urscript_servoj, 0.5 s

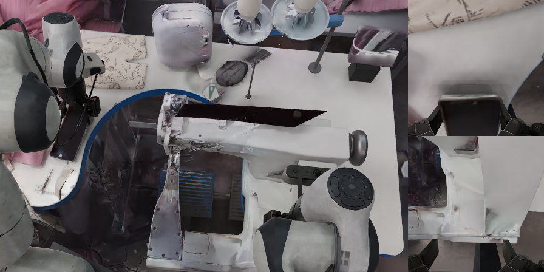R joints 19 -28 6 -156 6 127 0, 327 -141 219, -1 3 -100, 34 -94 -3, 87. L joints 18 26 8 -126 2 132 14, 410 523 13, -32 -6 -95, 17 -99 1, 77. Camera 91 -32 1200, 33 15 -93, 42 -91 0
servoj([0.3284, -0.4971, 0.1120, -2.7262, 0.1095, 2.2190, 0.0031]) # right
rq_move(1) # right
servoj([0.3094, 0.4457, 0.1343, -2.1973, 0.0357, 2.3015, 0.2409]) # left
rq_move(32) # left

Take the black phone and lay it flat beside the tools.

servoj([0.2912, -0.5214, 0.0949, -2.7025, 0.0584, 2.1678, -0.0112]) # right
rq_move(0) # right
servoj([0.3069, 0.4603, 0.1327, -2.1918, 0.0439, 2.3075, 0.2299]) # left
rq_move(149) # left
